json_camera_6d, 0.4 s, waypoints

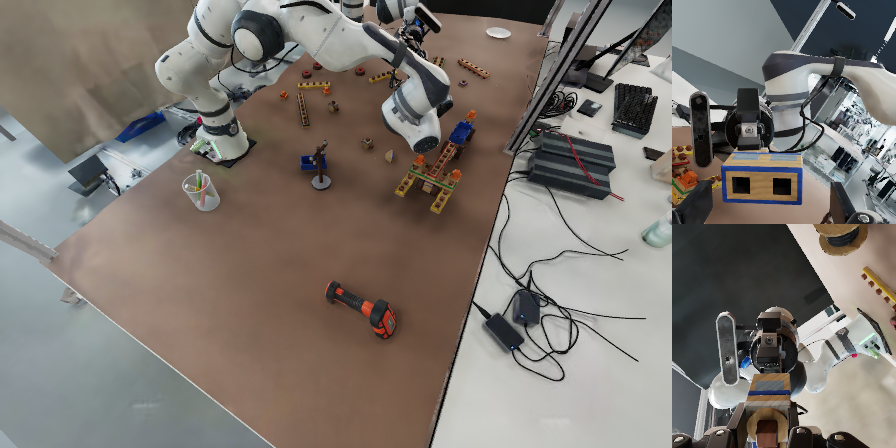R 262 -512 934, 5 -85 52, -54 41 73, 31. L 256 -583 963, -21 79 -57, -82 -46 -35, 82. Camera 765, -2 -56 -83
{"right": {"position": [0.262, -0.512, 0.934], "rotation": [0.841, 0.315, 0.440, -0.539, 0.414, 0.734], "gripper": 0.031}, "left": {"position": [0.256, -0.583, 0.963], "rotation": [0.538, -0.396, -0.744, -0.817, -0.461, -0.345], "gripper": 0.082}}

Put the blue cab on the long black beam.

{"right": {"position": [0.262, -0.512, 0.934], "rotation": [0.841, 0.315, 0.440, -0.539, 0.414, 0.734], "gripper": 0.000}, "left": {"position": [0.257, -0.556, 0.952], "rotation": [0.546, -0.402, -0.735, -0.816, -0.454, -0.358], "gripper": 0.082}}
